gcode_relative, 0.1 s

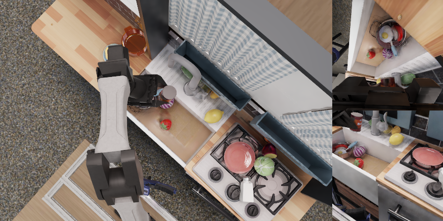R 351 218 64, 28 -42 -86, 82 58 -1, 42. Camera 267 143 879, 6 6 -100, 67 -74 0

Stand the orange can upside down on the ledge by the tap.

G91 G1 X4.8 Y1.7 Z-2.3 A-0.7 B-0.5 C1.0 S31.4
